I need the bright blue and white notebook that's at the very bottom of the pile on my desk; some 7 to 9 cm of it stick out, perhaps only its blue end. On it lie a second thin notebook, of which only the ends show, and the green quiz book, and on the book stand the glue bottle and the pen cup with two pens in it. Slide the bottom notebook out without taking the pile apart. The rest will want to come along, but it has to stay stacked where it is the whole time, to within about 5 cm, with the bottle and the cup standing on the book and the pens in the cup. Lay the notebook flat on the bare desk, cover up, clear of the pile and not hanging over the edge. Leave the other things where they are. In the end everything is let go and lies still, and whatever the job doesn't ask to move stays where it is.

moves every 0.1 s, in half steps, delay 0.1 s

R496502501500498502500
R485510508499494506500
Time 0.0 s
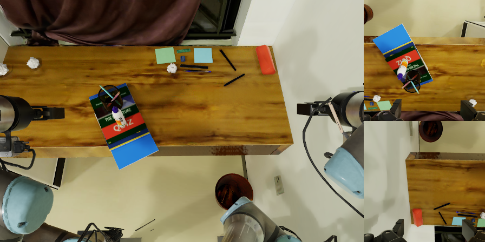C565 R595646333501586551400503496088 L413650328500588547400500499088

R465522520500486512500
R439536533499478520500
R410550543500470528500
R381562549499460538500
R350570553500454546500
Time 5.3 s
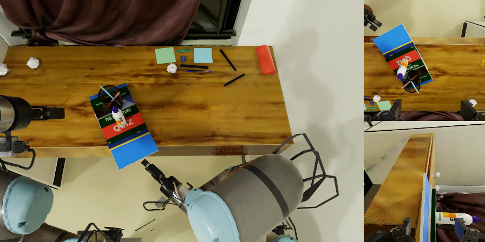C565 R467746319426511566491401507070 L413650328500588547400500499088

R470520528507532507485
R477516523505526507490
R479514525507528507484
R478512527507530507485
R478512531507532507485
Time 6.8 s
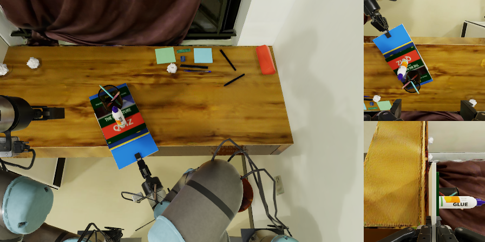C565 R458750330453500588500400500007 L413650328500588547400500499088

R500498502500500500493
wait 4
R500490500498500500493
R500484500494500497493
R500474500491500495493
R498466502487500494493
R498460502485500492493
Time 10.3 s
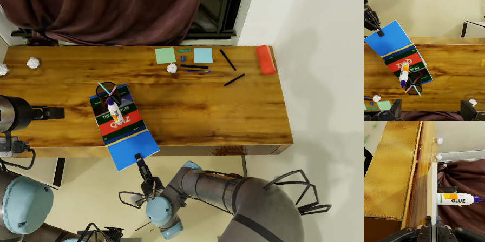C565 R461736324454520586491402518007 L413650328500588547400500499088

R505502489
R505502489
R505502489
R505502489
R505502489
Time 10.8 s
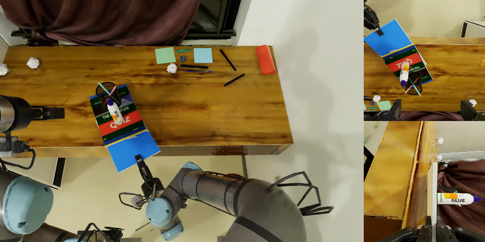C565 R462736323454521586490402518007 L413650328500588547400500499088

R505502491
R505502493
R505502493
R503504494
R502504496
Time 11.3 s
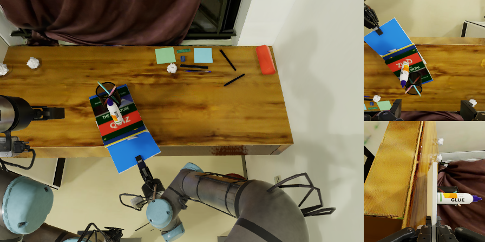C565 R462736322454521586490402518007 L413650328500588547400500499088

R502504496
hold
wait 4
R505496493498500500493
R512494483496500499493
R519490474
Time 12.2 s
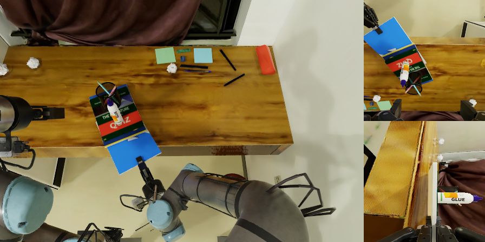C565 R463736321454521586490402519007 L413650328500588547400500499088

R524488467494500497493
R527486463
R529486463
R529486461494500497493
R527486465
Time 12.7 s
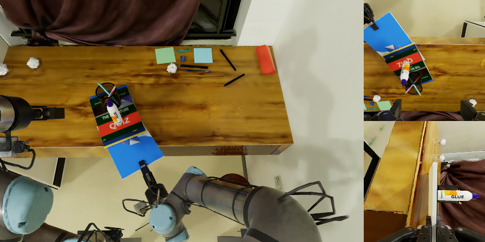C565 R467735317454524586489403521007 L413650328500588547400500499088

R527490463
R529492463
R529494461
R529494461
R529494461
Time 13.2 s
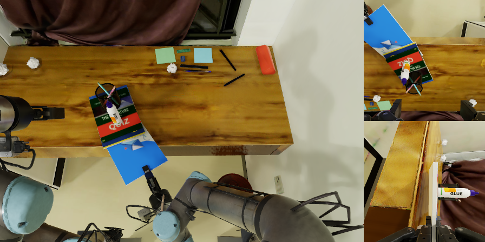C565 R471733311454526585488403523007 L413650328500588547400500499088

R529494461
R529494461
R529496459498500500493
R524496469
R524498467
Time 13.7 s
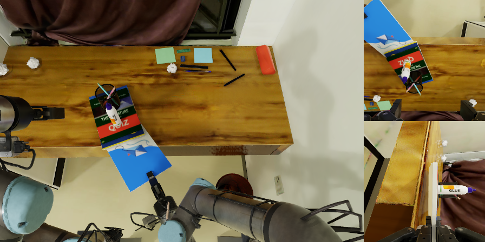C565 R475733305454526585488403523007 L413650328500588547400500499088

R524498467
R527498465
R529498463
R529498461
R529498461
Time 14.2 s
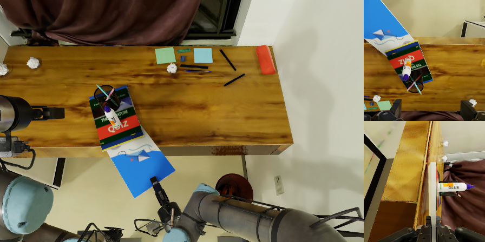C565 R479733300454527585487404524007 L413650328500588547400500499088

R529498459
R529498459
R524498467
R526498467
R526498467
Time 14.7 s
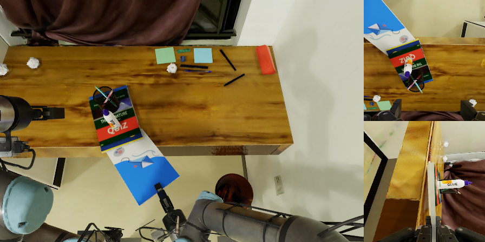C565 R483733294454527585488404524007 L413650328500588547400500499088

R527498465
R529498463
R529498461
R529498461
R529498459
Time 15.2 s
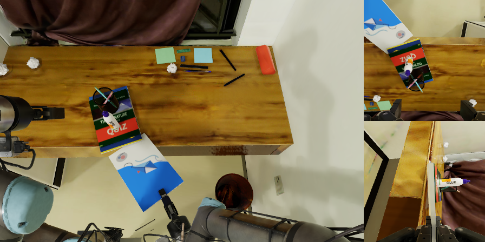C565 R487733289454527585488404524007 L413650328500588547400500499088

R531498460
R524498467
R531498480504504501493
R536496490508508503493
R542496499511512505493
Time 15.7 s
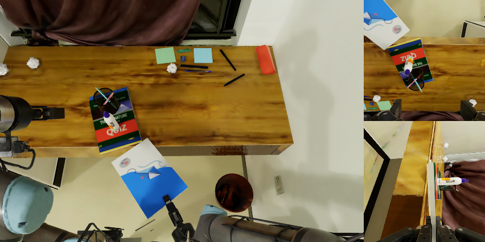C565 R491733284455526585488404523007 L413650328500588547400500499088

R546494504513514506493
R546494506515516506493
R541494507513514506493
R537496511512514504493
R533496512510512503493
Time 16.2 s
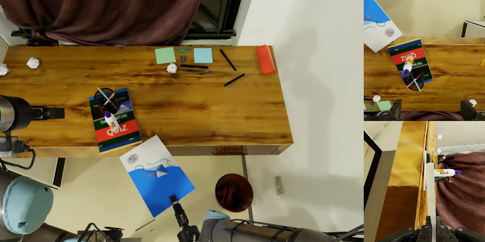C565 R498732284460519590492402518007 L413650328500588547400500499088

R528498516508512503493
R526498515506510503493
R524498517506510503493
R522498517506508501493
R520498515504508501493
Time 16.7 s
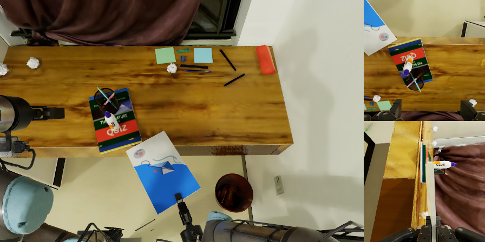C565 R502731286465515592495401514007 L413650328500588547400500499088

R519498512504508501493
R517498512504506501493
R515498510504506501493
R513498510504506501493
R513498510
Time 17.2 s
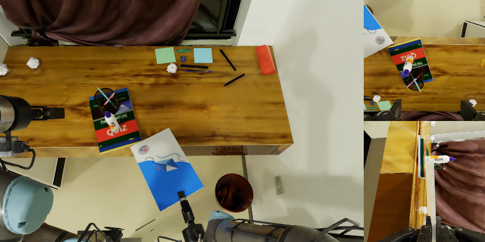C565 R505731288468513594496401512007 L413650328500588547400500499088

R511498509
R509500507502504500493
R509500507
R507500507
R509500507502504500493
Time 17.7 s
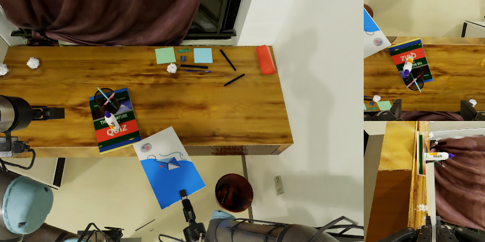C565 R506731289470512595496401511007 L413650328500588547400500499088

R507498507
R507498505
R507498505502504500493
R507500505
R507500507
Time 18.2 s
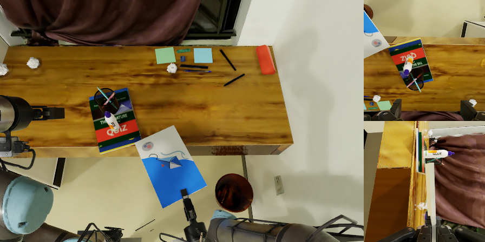C565 R507731290472511595497401510007 L413650328500588547400500499088

R507500507502504502493
R507500507
R505498505
R504498502
hold
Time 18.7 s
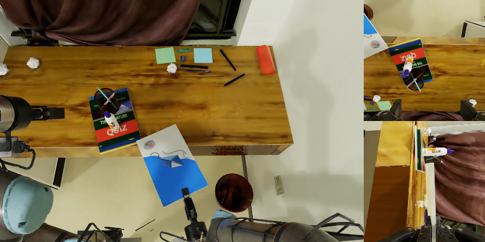C565 R508731291473510596498401510007 L413650328500588547400500499088

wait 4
R496500516500502500493
R485502555500510498493
R473506616498522498493
R472510686496536498493
R484514752496546499493
R493514715496538499493
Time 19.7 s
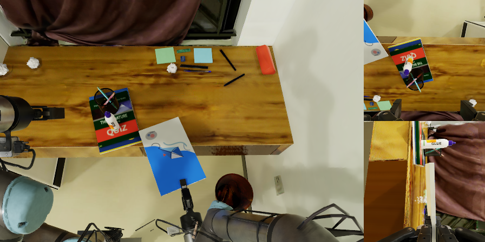C565 R506731303481511598498401510007 L413650328500588547400500499088

R517516742496542499493
R542516751494542499493
R541514699496534499493
R554514692496532499493
R551512652496524501493
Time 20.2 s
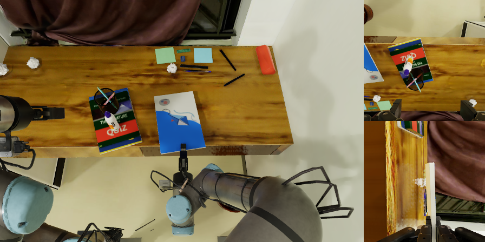C565 R508733338503513599500401513007 L413650328500588547400500499088

R539508608498518502493
R528506568498510500493
R515504538
R508502519
R503502508
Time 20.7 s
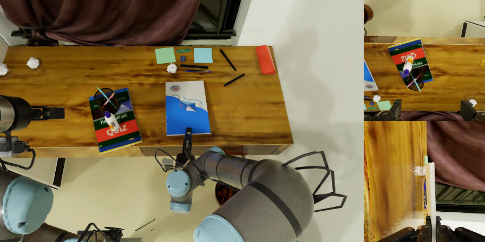C565 R514734353511514598502401514007 L413650328500588547400500499088

R499502504
hold
hold
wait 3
R501502504492500503493
R501506508483500504493
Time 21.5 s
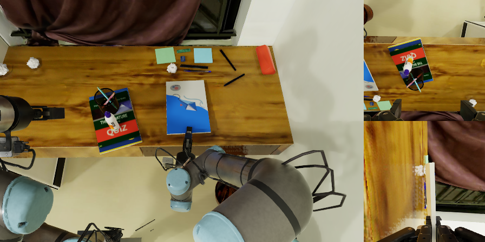C565 R514735354511514598501401514007 L413650328500588547400500499088

R500506512471500504514
R502506512461502505512
R503512510451502506523
R503520506443502507523
R503528506436502508520
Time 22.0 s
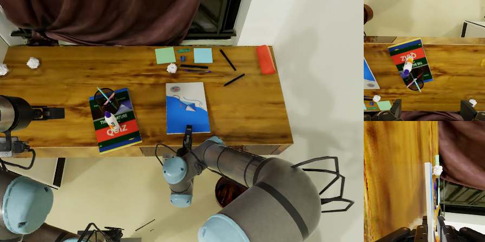C565 R514736356511530595503405530018 L413650328500588547400500499088

R503534504432502509519
R504540502430502509512
R502542500430502509511
R502534486447500507500
R499524474463500505500
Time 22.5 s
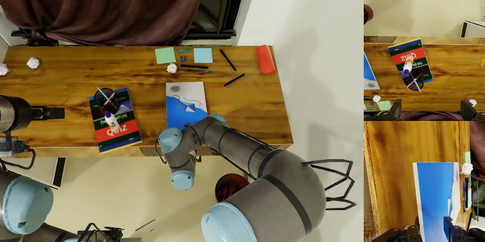C565 R514742357510561579506420560040 L413650328500588547400500499088

R498512467479500503500
R497506461490500503500
R497500459
R495496457
R496474455500500500507
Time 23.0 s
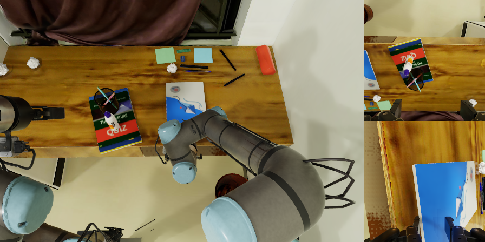C565 R513744352508570571508428569041 L413650328500588547400500499088

R496452453500502500507
R496410455500502500519
R497374457500500500519
R498390467500500500512
R499416480500500500511
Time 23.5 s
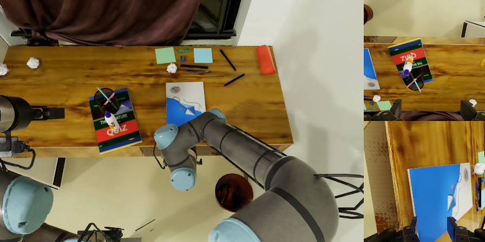C565 R513735346508570571508429570054 L413650328500588547400500499088

R500450488
R501474494
R501486496
R500492498
R500496500
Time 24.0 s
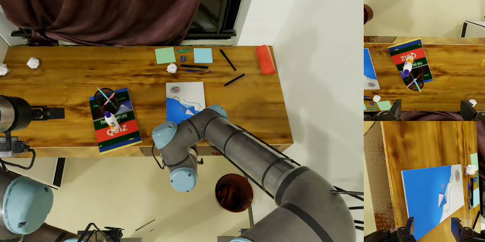C565 R512727344508570571508429570060 L413650328500588547400500499088

hold
hold
hold
hold
hold
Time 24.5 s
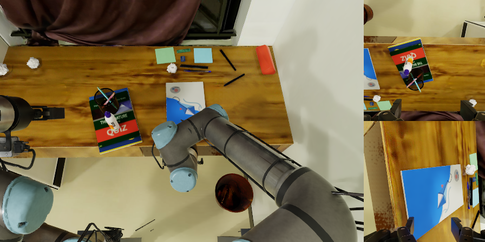C565 R512727344508570571508429570060 L413650328500588547400500499088

hold
hold
hold
hold
hold
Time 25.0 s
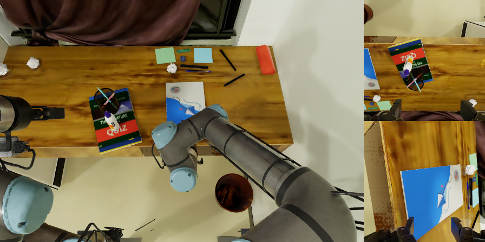C565 R512727344508570571508429570060 L413650328500588547400500499088

hold
hold
hold
hold
hold
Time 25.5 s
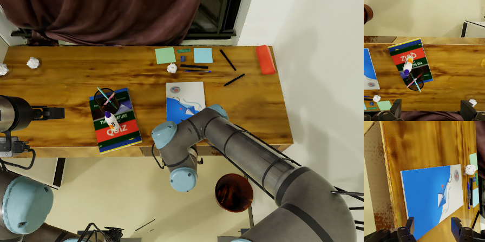C565 R512727344508570571508429570060 L413650328500588547400500499088

done
